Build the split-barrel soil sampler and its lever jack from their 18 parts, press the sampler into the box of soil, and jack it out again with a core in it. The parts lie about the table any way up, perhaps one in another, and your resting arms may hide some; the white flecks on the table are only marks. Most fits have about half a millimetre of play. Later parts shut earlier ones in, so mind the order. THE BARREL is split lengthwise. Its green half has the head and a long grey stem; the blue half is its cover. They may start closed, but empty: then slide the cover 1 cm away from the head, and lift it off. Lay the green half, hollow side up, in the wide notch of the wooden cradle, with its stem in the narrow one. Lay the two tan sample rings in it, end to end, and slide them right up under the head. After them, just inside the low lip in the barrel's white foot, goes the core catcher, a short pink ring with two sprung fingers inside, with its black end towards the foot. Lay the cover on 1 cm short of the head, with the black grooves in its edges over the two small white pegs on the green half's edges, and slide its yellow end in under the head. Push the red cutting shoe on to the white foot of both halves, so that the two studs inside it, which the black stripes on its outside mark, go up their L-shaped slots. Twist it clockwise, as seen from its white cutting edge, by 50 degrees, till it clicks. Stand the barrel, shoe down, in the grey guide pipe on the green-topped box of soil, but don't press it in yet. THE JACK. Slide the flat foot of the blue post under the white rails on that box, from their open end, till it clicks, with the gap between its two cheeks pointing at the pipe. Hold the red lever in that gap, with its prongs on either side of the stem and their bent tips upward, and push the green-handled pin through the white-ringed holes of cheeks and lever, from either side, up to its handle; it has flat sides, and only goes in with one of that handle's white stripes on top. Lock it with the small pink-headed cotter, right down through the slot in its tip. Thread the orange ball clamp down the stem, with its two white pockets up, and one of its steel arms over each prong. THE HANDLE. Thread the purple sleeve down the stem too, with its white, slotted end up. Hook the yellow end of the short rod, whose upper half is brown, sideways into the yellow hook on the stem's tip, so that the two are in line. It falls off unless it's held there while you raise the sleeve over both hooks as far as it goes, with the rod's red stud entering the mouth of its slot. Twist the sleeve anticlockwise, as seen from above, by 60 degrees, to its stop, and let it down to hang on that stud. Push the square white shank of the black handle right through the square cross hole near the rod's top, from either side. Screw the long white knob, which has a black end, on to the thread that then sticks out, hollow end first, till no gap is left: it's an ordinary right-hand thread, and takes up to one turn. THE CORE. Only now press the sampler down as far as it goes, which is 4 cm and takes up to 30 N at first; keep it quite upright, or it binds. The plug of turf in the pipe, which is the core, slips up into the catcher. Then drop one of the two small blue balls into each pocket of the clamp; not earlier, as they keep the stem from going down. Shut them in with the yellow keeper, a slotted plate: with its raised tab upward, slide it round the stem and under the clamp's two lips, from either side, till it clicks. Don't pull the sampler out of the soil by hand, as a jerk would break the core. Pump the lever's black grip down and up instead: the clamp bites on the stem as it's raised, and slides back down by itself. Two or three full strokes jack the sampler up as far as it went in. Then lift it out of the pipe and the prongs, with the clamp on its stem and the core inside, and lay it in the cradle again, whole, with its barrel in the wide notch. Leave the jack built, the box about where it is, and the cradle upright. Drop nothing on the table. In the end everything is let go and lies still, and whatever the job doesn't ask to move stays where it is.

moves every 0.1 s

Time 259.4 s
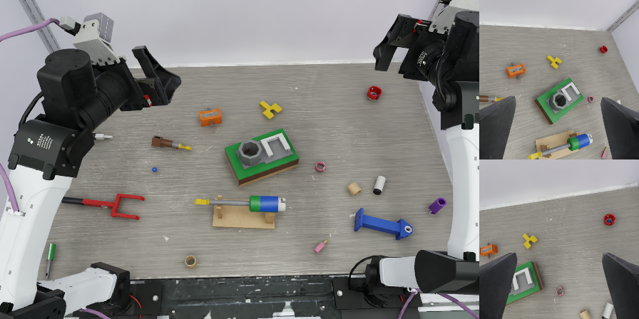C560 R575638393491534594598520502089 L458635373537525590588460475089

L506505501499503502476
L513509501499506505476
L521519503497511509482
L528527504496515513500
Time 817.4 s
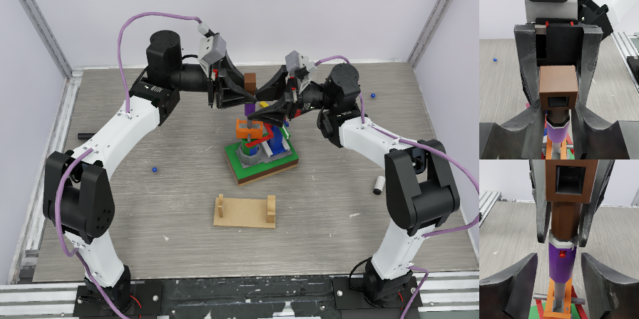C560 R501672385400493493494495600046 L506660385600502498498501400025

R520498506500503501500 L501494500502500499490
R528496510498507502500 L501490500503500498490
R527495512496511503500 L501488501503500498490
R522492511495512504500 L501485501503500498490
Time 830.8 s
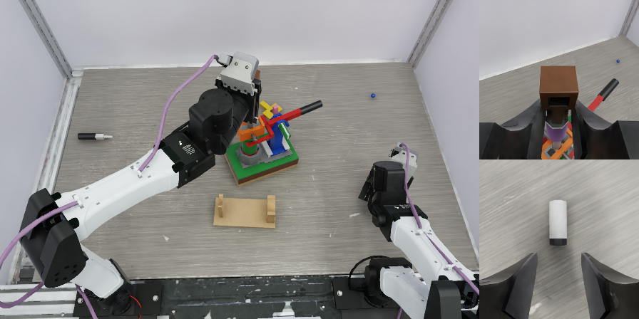C560 R590731362533563570591499458046 L504656388538504592592502462025

L495505503502496498490
L494501504502490497490
L494502503502485498490
L494505502501480498490
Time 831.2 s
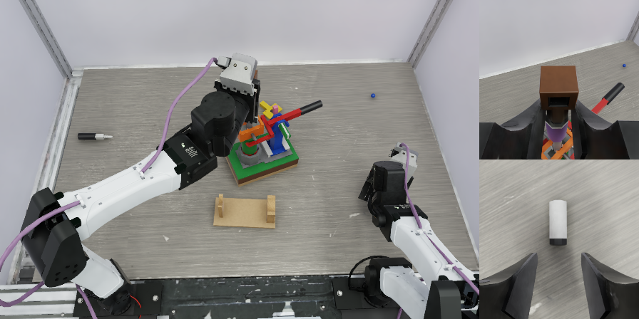C560 R590731362533563570591499458046 L503657388531502595595501469025

L495505502500476499490
L493501503500473498490
L490497503501471497490
L487497502501470498490
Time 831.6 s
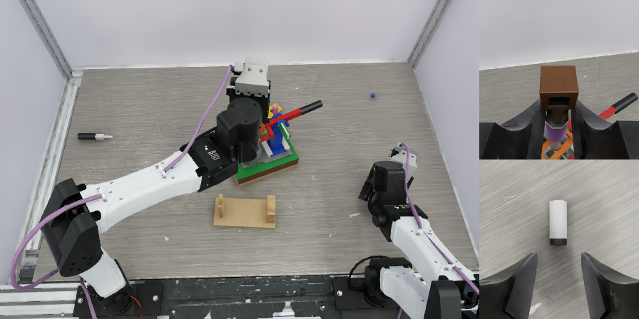C560 R590731362533563570591499458046 L504658389513502599599501487025

L486500500500470498490
L488502500499472499490
L489504499499474499490
L491508499498480501490
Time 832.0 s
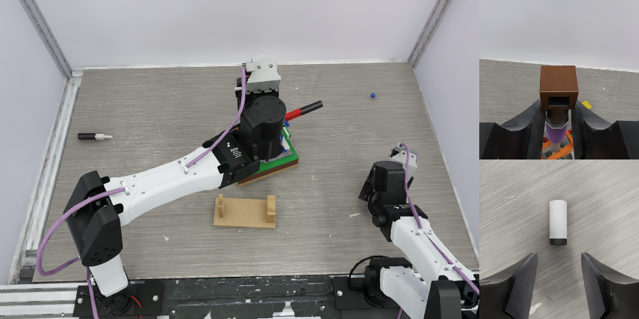C560 R590731362533563570591499458046 L503656389484500599599499516025

L494512498497486502490
L498516498497491503490
L500516498496495504490
L501516498496498505490
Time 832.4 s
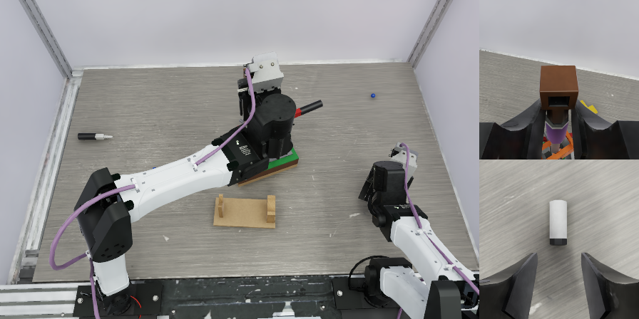C560 R590731362533563570591499458046 L501656389474501597597497526025

L501515498496500505490
L502515498497500505490
L502514498497500505490
L502514498497501505490
L502514498497501505490
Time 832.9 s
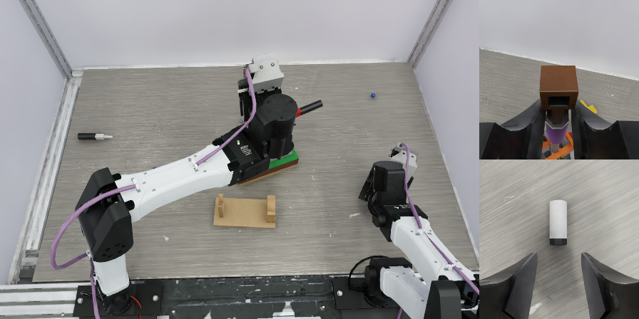C560 R590731362533563570591499458046 L502656389473501596596497527025

L502514499497501505490
L501513499497500505490
L500513500497500505490
L500511500497500505490
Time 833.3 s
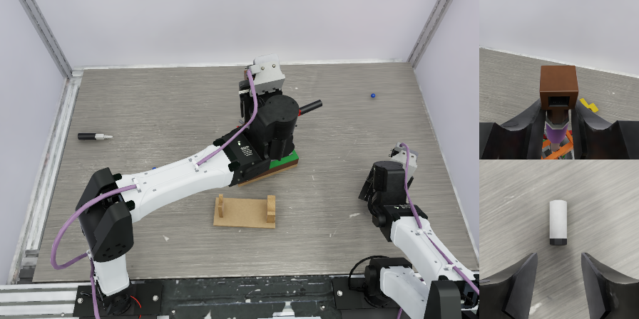C560 R590731362533563570591499458046 L502657389474502596596498526025

L500509500498500504490
L500506500499500503490
L499503499
hold
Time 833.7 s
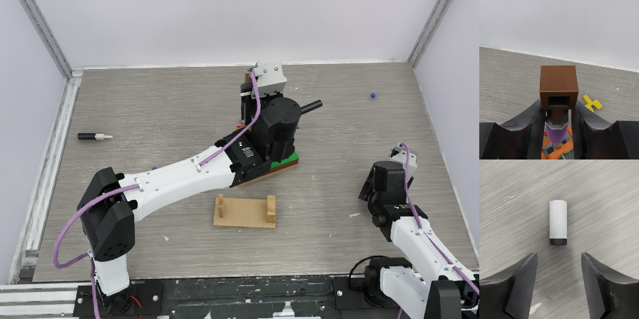C560 R590731362533563570591499458046 L502660389474503596597501526025

hold
L499498500
L499498500
L500497500
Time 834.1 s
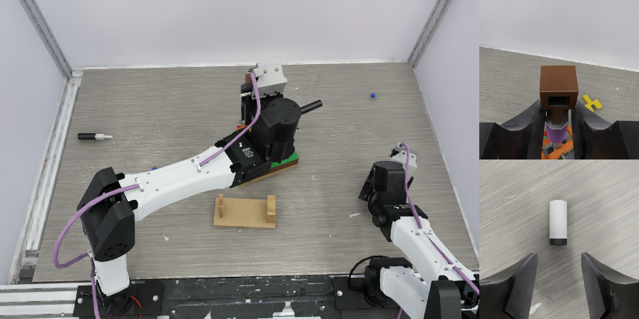C560 R590731362533563570591499458046 L502660389474502597597501526025

L499498500
L499498500
L499498500
L499498500
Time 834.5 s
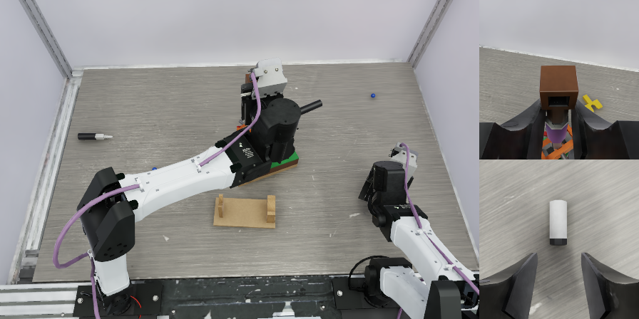C560 R590731362533563570591499458046 L502660389474502597597502526025

L499498500500500500522
L499498500500500500522
L499498500500500500520
hold
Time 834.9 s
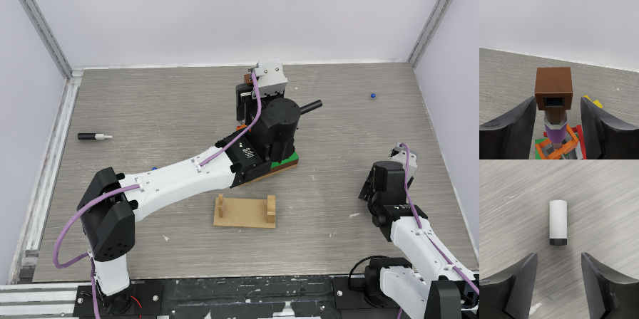C560 R590731362533563570591499458046 L502659389474502597597502526045

hold
hold
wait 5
L499498495
L499497490500498499500
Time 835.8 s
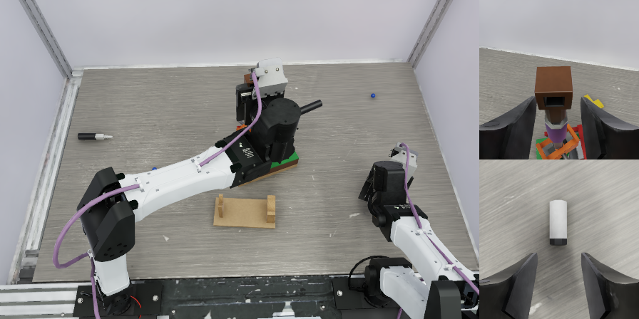C560 R590731362533563570591499458046 L502660389474502597597503526045

L501495482
L502493476
L505495469500500498500
L507499466499502497500
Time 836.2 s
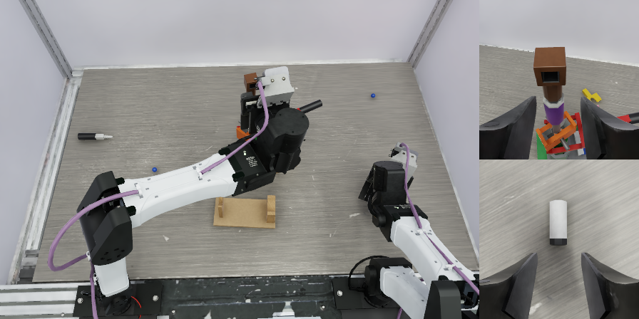C560 R590731362533563570591499458046 L505659382475503597597503525045

L506515470496504497460
L505532477494506498460
L503544483492507499467
L501554486491507500500
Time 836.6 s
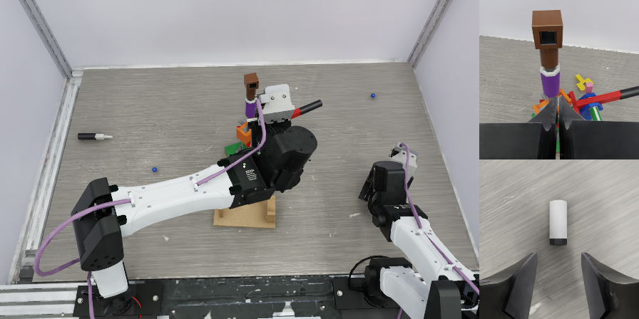C560 R590731362533563570591499458046 L507663375480506598598501520000

L500556487490507499500
L499553486490506498500
L495550488490504497500
L492545491490503496500
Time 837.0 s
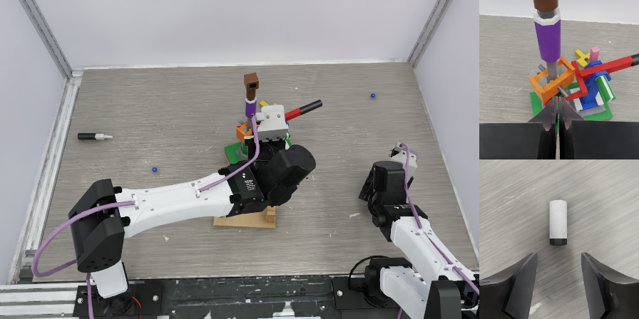C560 R590731362533563570591499458046 L507679371486517598599502514000

L490541493491502497500
L490535494492501497500
L491528499495500498500
L491522503496499498500
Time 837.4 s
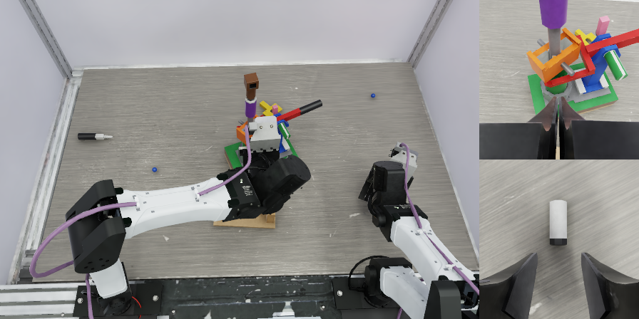C560 R590731362533563570591499458046 L505689369489524596599501511000

L491518507498498499500
L491513509499497498500
L491511510500497498500
L493510511
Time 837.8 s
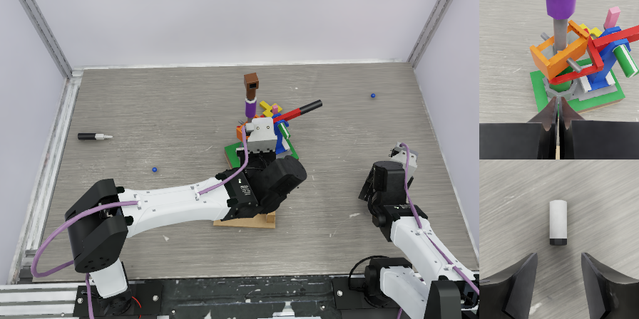C560 R590731362533563570591499458046 L504692370488526596599502512000

L494509512
L494508512
L495506510
L496506507
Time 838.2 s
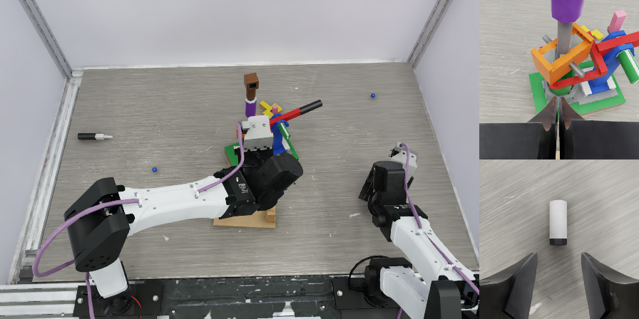C560 R590731362533563570591499458046 L503693372488526596599499513000

L496505505
L496506505
L496506505
L495506504
